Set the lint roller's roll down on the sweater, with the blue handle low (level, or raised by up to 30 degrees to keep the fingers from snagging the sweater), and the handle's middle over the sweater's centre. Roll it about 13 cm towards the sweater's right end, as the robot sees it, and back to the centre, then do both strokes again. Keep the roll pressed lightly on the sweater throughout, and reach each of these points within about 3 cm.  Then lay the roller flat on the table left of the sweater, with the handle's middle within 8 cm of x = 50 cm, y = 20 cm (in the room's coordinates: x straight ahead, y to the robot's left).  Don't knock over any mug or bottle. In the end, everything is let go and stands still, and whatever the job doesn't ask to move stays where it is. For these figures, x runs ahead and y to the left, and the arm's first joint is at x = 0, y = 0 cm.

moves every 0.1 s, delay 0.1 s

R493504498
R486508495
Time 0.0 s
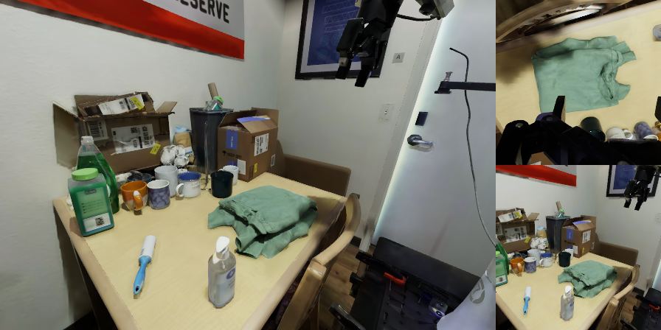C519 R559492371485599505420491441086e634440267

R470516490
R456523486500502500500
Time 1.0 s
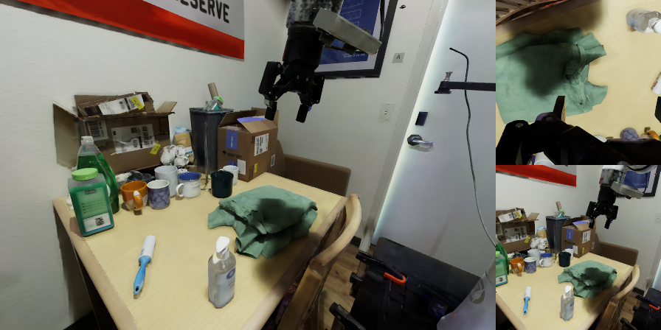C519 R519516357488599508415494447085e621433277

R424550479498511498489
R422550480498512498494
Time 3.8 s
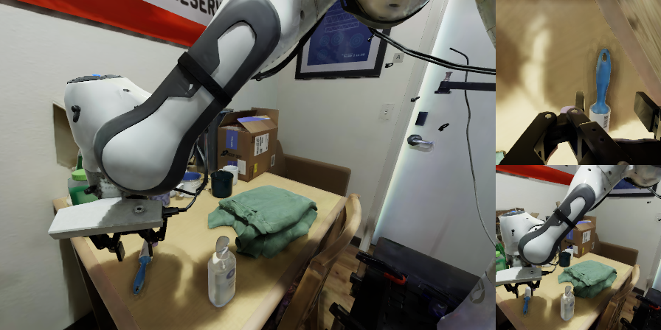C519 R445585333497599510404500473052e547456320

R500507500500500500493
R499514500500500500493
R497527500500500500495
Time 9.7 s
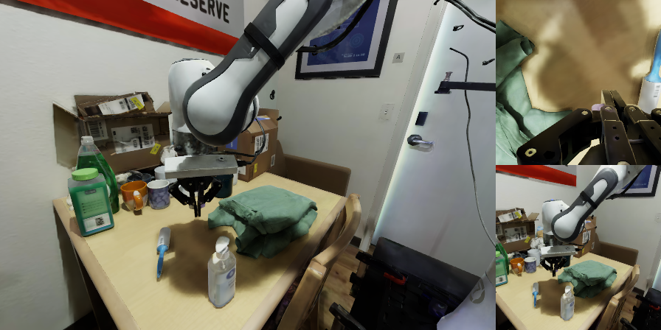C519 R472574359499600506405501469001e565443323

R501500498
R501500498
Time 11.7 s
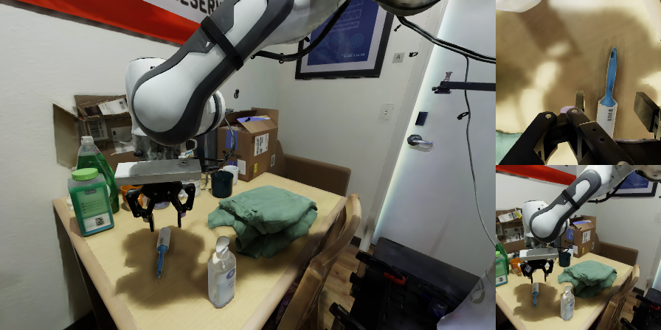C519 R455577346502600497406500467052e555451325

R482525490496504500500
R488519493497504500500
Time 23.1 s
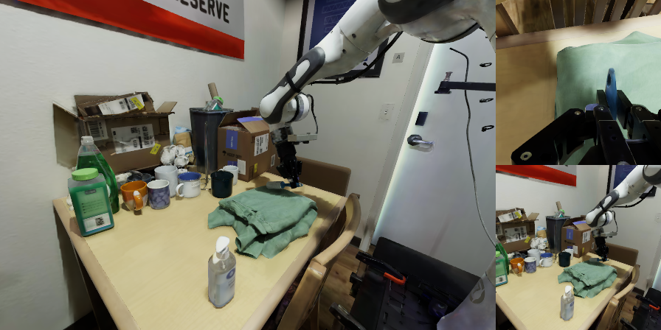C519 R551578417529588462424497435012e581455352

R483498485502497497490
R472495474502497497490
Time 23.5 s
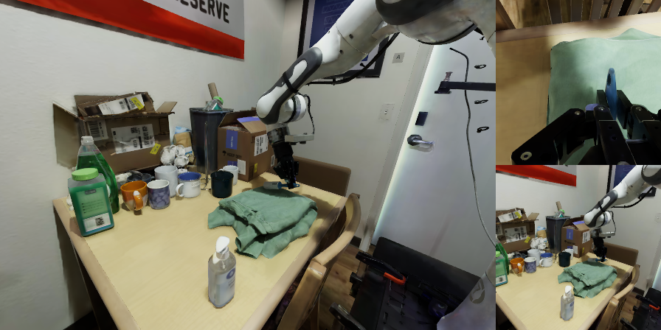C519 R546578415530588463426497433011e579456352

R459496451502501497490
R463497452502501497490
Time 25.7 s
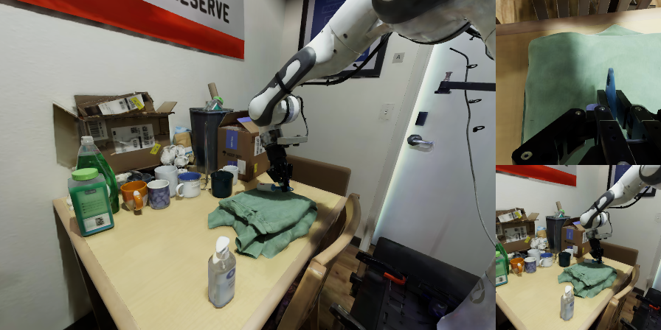C519 R540580410531588463427497432011e576456350

R473497461502502498491
R480498468502502498490
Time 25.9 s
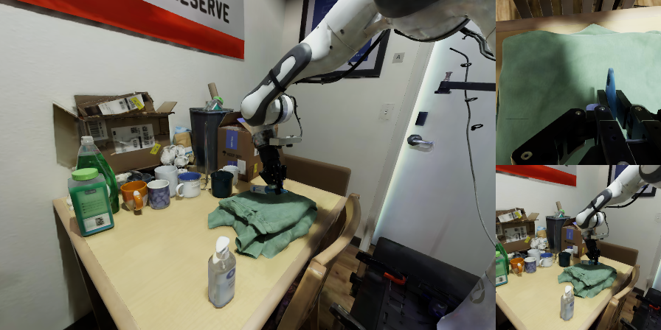C519 R534579405531588463427497431011e574455349

R491498479503503498491
R499498487503503499490
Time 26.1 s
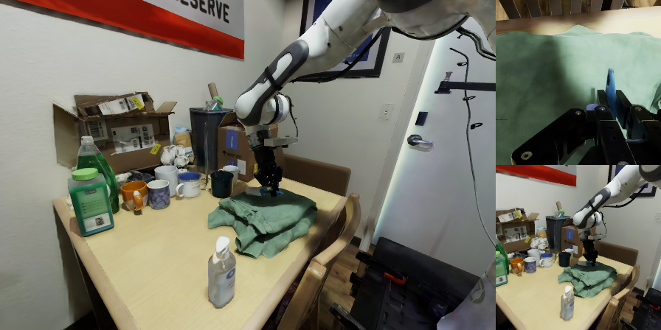C519 R529579400532587463427497431011e572455347

R503498491503503499491
R504498493503503499491
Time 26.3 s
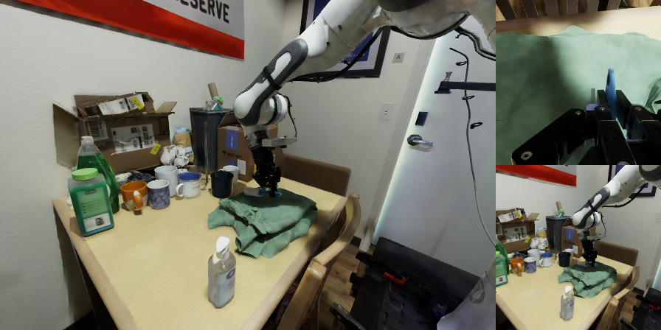C519 R528579399532587463427498431011e572455347

R504499494503502499491
R504499494503502499491
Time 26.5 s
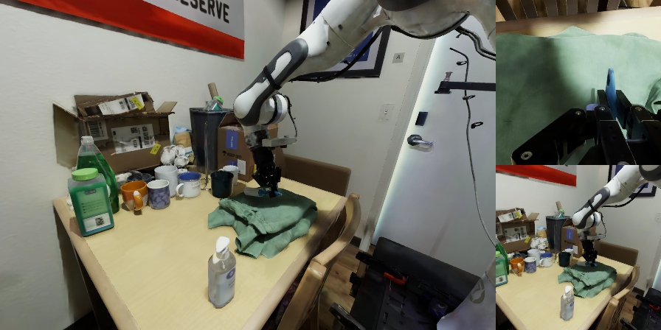C519 R529579399532587463427498432011e572454347

R503499495503502500491
R503499496
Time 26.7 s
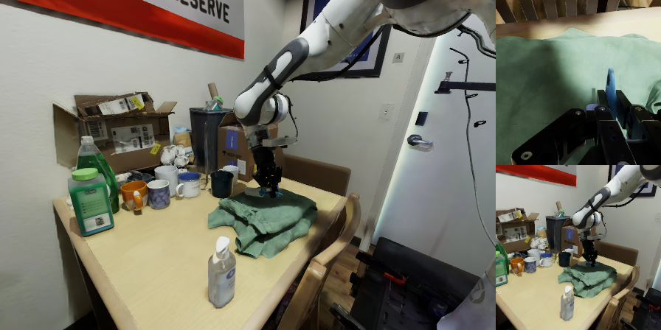C519 R529579398532587463426498432011e572454346

R502499498
hold
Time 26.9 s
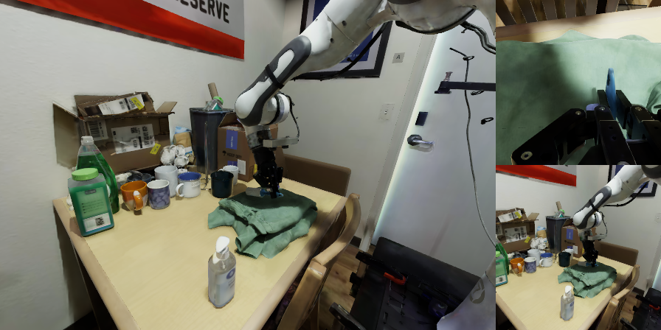C519 R529579397532588464426499433011e573453345

hold
R499501502
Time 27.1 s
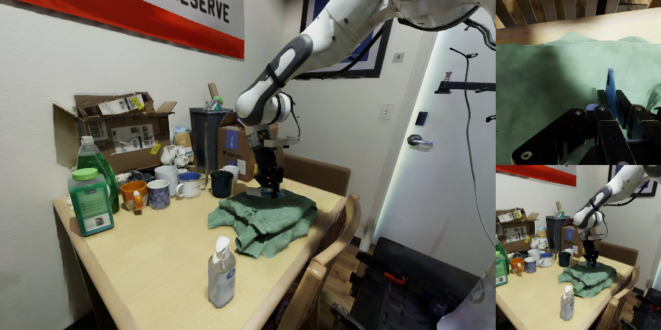C519 R530579397532588464426500433011e573452344

R499501502
R499501502
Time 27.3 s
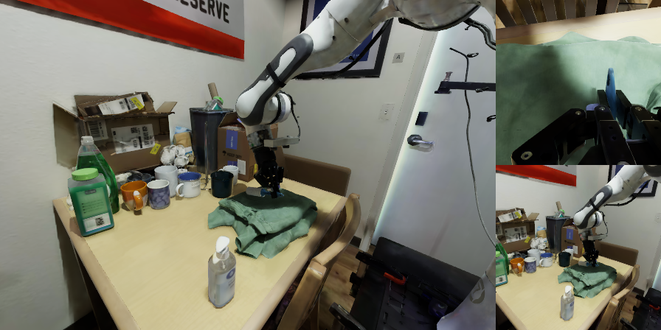C519 R530579397531588465426500433011e573452344

R499501502
R499501502
R499501502
R499501502
R495494500
R492487498
R479479488500501500491
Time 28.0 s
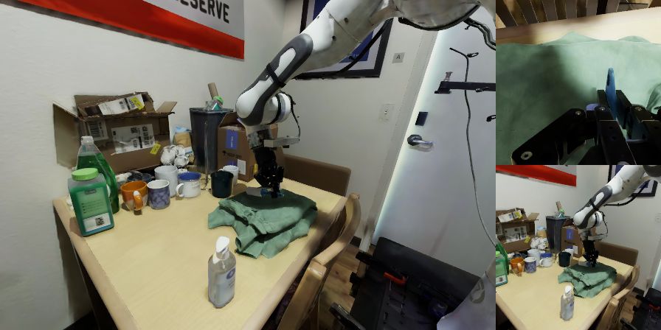C519 R529578397531588465426500433011e573452344

R469472479500502499491
R452470464501510499491
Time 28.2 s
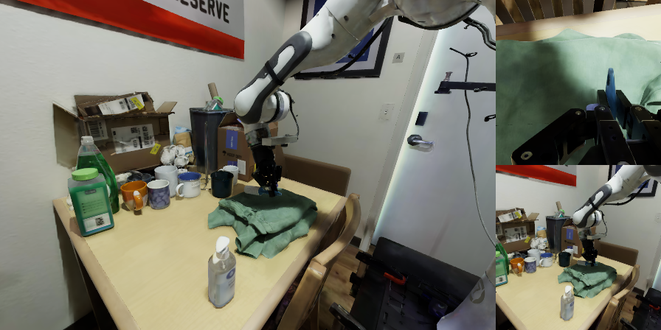C519 R527577396531589465425500433011e572451343

R439470454503517499491
R432476447505528499491
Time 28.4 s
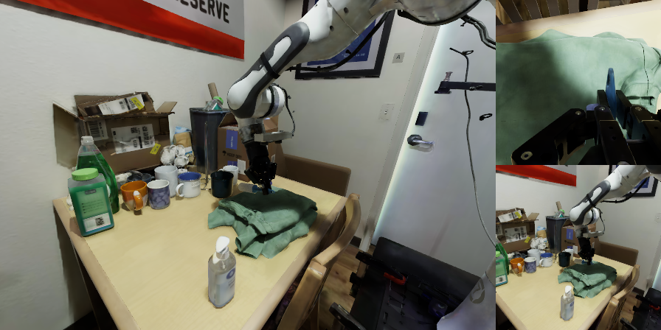C519 R519573392528589465422500437011e571450341

R431482445506536499491
R431491445509543499491
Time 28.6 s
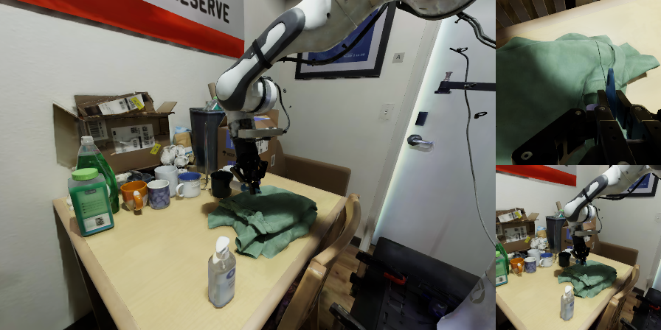C519 R508570384523590464414502449011e569449337

R433498445510548499491
R436505443511552499491
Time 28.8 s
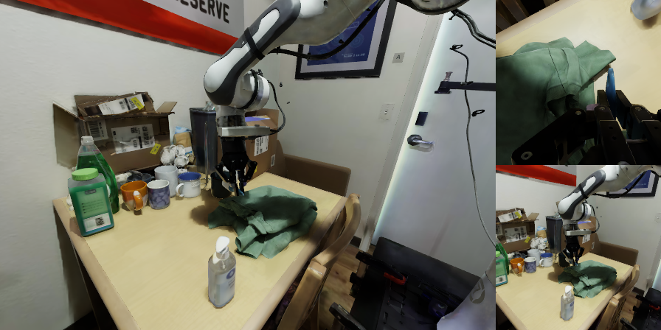C519 R496568376515592464405503469011e567448334

R438509441511553499491
R442516439511552500491
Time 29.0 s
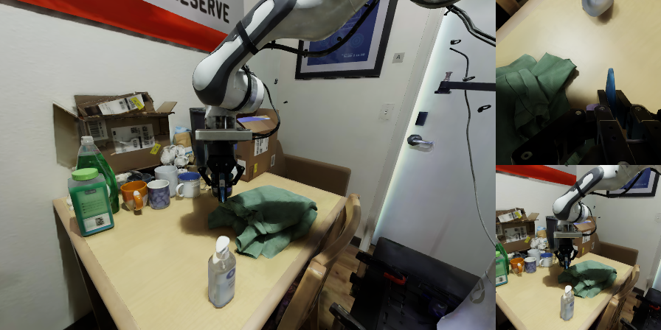C519 R484570368506594466400504495011e566447330

R445522439511549500491
R453536441509543500491
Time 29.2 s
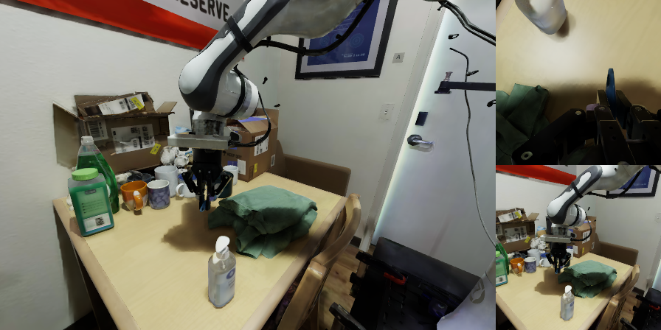C519 R473572360497596472402503521011e563446326

R460547444507537499491
R474557457504526499491
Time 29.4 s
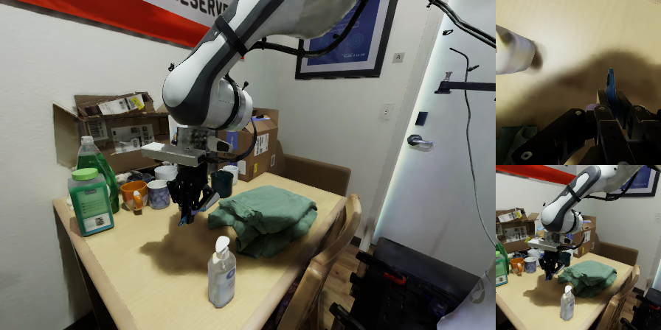C519 R467575353492597477407501538011e561446323

R484565469502518499491
R494562484501510499491
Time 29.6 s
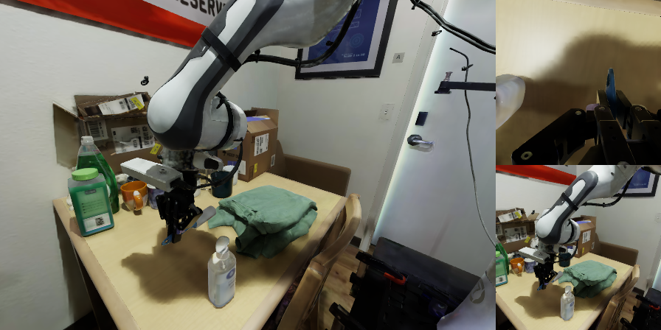C519 R461584342488598482416499554011e556449320

R499557493500505499491
R501543497
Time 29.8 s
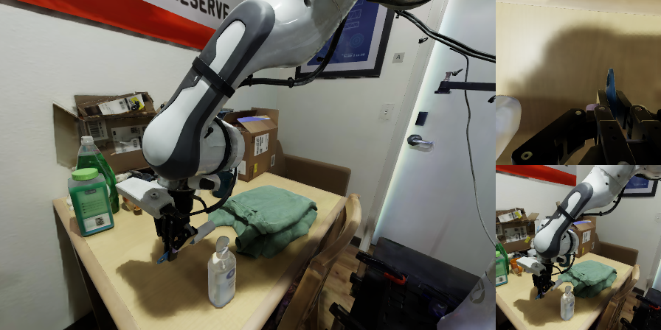C519 R460591340488598484418499557011e552452320

R500532498
R497521498
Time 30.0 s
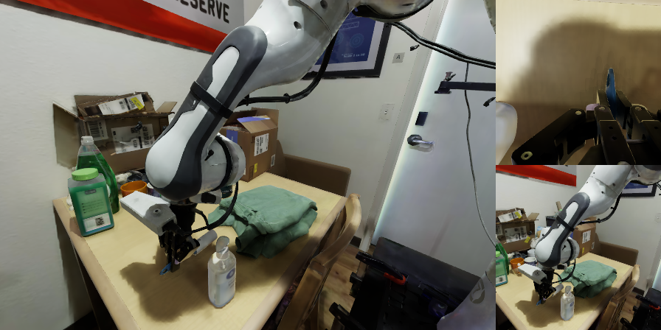C519 R461600340488598485419499559011e548456322

R495513498
R494508498
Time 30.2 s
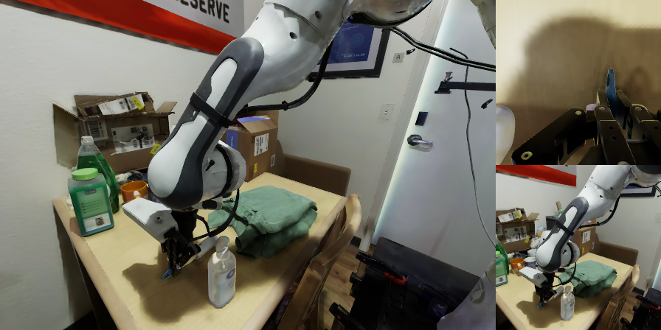C519 R461603340488598485419499559011e547457322

R495505498
R495504497
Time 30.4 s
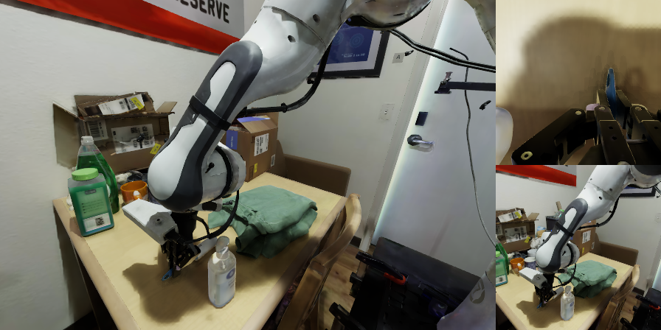C519 R461604340488598485420499559011e547458323

R496504497
R496504497
R496504497
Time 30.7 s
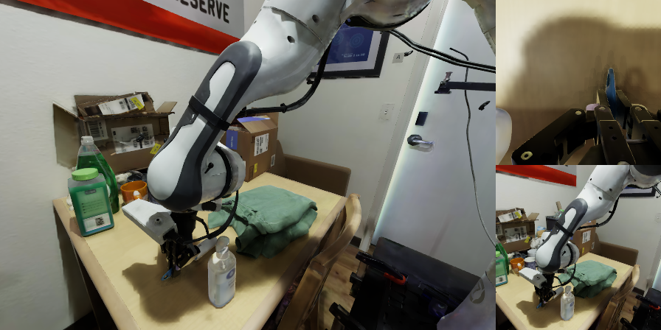C519 R461604340488598485420499559011e546458323

R497503497
R498502498
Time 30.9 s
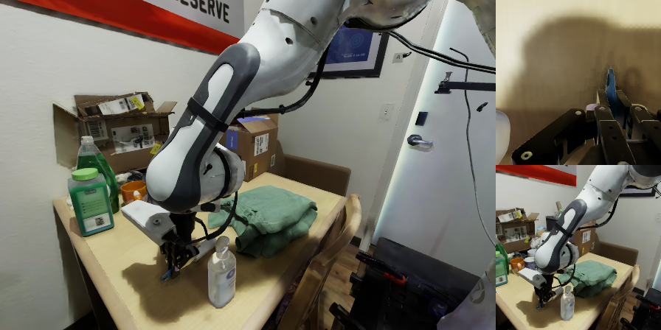C519 R460604340488598484420499560011e546459323

hold
R501500498
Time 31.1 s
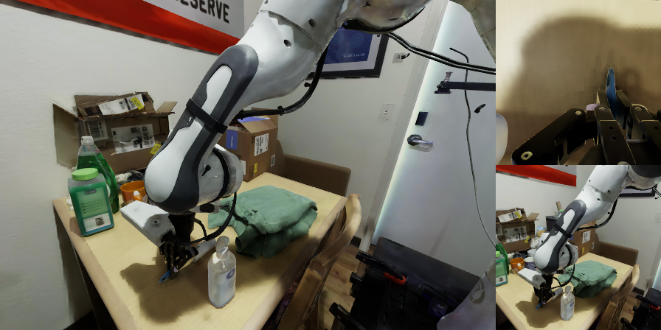C519 R460605340488598484420499560011e546459323

R502500498
R502500498
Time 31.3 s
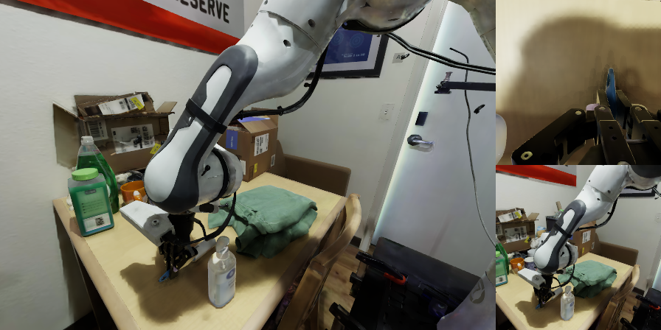C519 R460605340488598484420499560011e546459323

R502500498
R502500498
R502500498
R502500498
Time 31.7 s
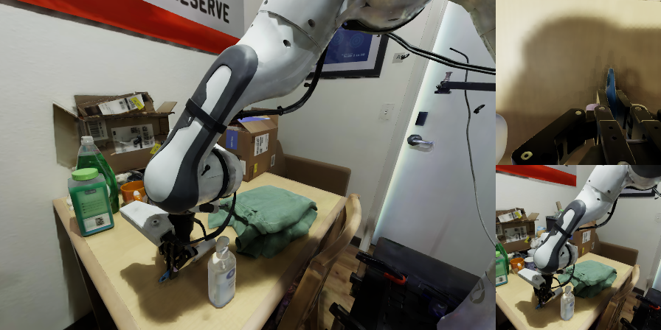C519 R460605339488598484420500559011e546459323

hold
hold
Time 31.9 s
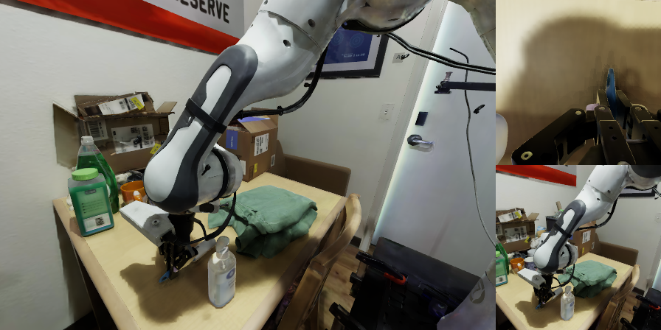C519 R460605339488598484419500559011e546459323

hold
hold
hold
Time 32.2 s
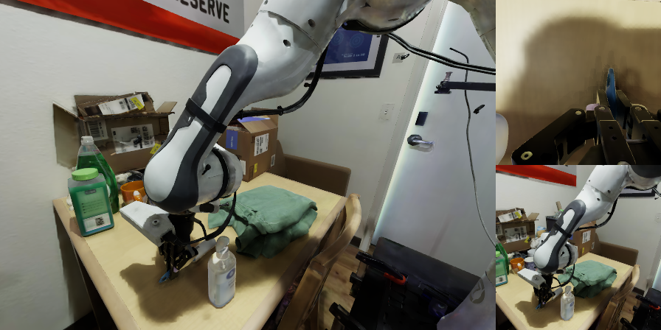C519 R460605339488598484419500559011e546459323

hold
hold
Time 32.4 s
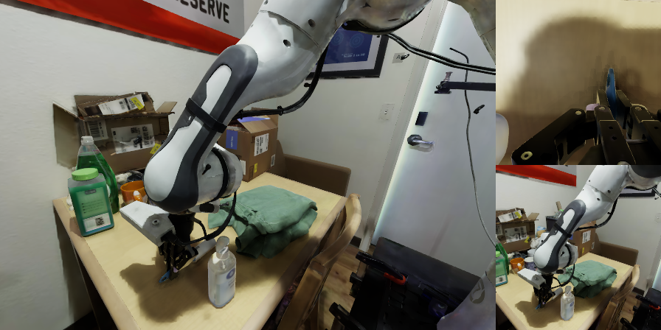C519 R460605339488598484419500559011e546459323

R501500500500500500533
R501500500500500500533
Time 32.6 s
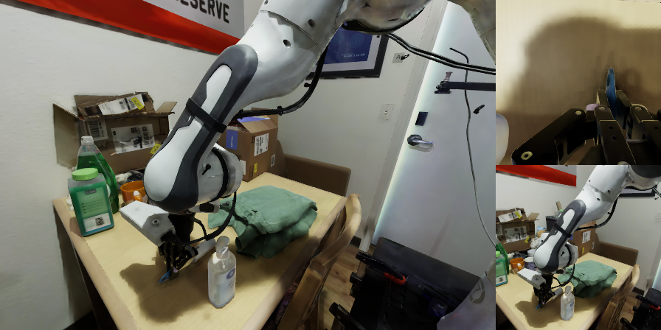C519 R460605339488598484419500559011e546459323

R501499500500500500532
R500498503501501500524
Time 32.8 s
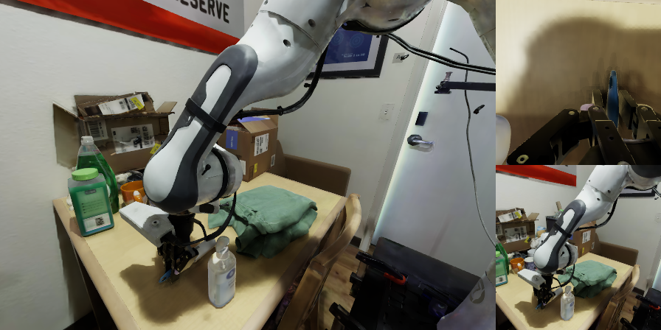C519 R460605338488598483419501559024e546459323

R500491505501501500515
R500485505501501500507
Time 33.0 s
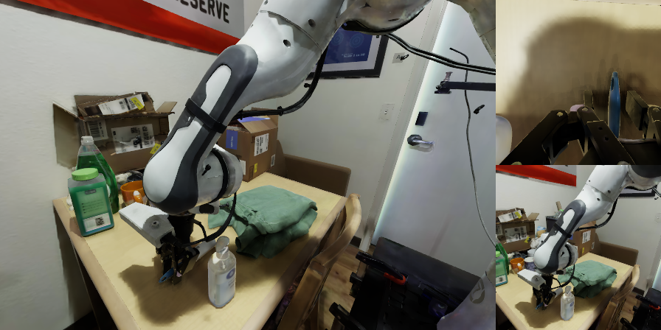C519 R460605338488598483419501559040e546459323

R499469504501501500508
R499453503501501500508
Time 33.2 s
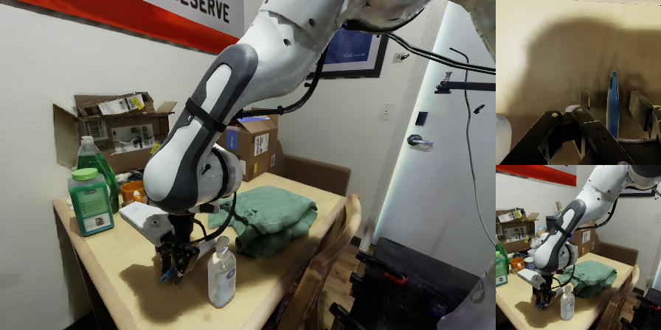C519 R460604338488598483419501559044e546459323

R499440502501501500507
R500433501
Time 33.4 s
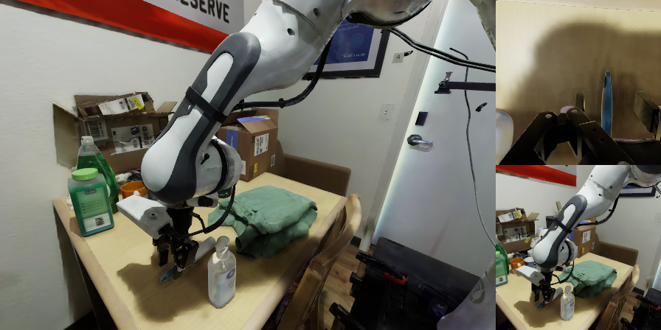C519 R459599338488598483419500558052e548456322

R501439500
R503447500501503499500
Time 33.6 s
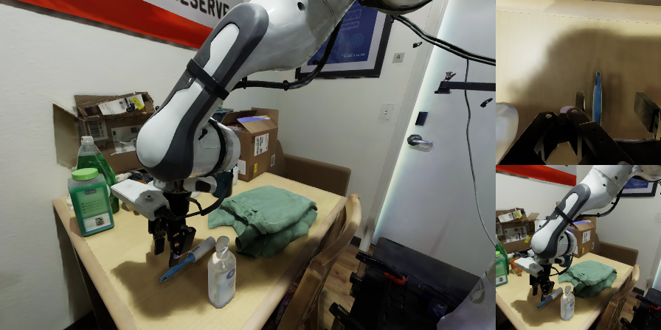C519 R458592338487598482418500557052e550453321

R504462500502503499500
R504474500502503498500
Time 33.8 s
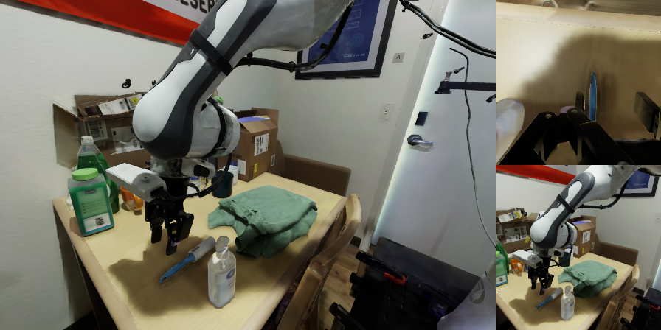C519 R457582338487598482418500557052e555449318

R505485500502503498500
R504492501502503498500
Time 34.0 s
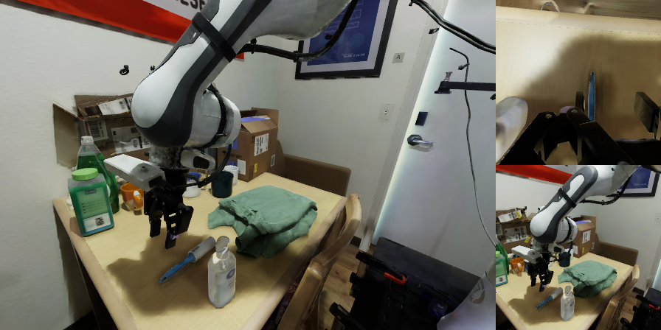C519 R457579338487597482418500557052e556447318

R504496502502503498500
R504496502502503499500
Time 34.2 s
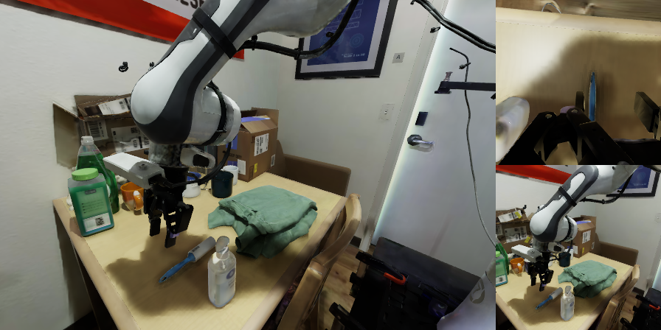C519 R457578338487597482418500557052e557447317

R504496503502503499500
R503496503502503499500
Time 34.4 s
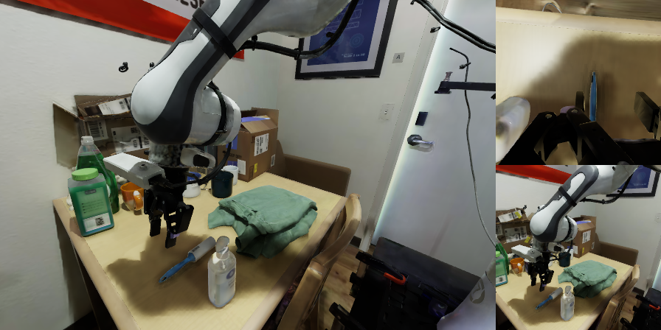C519 R457578338488598482418500557052e557447317

R502496502502503499500
R502496501
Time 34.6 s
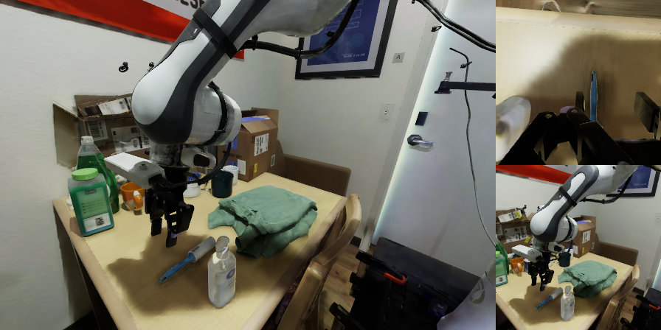C519 R457578338488598482419500558052e557446317

R502497501
R502499501
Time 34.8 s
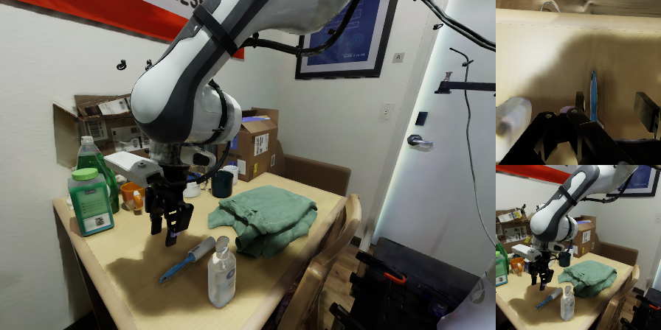C519 R457577338488598483420500559052e557446316

R501500502
R501501502
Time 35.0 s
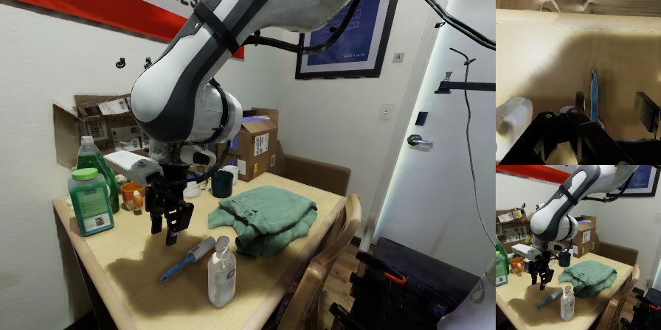C519 R458577338488598483420500560052e557446316

hold
hold
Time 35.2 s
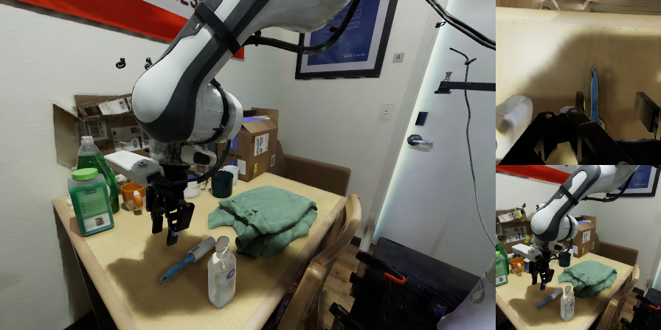C519 R458577338488598484420500560052e558446316

hold
hold
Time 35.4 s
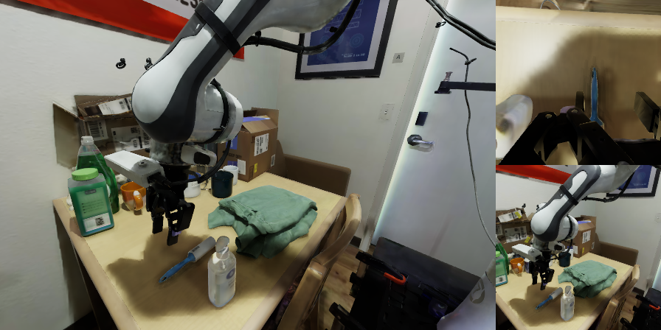C519 R458577338488598484420500560052e558446316

hold
hold
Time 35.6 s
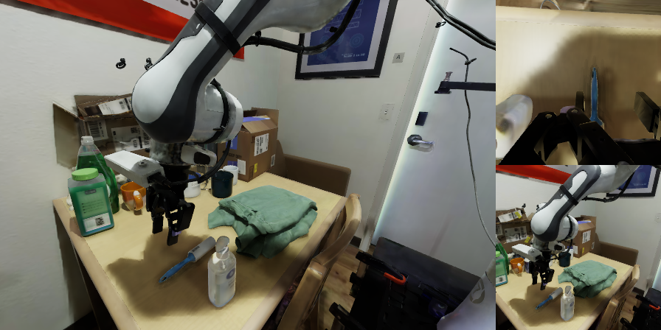C519 R458577338488598484420500559052e558446316

hold
hold
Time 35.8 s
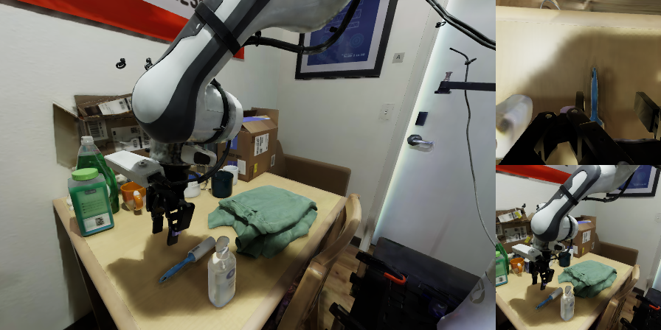C519 R458577338488598484420500559052e558446316

hold
hold
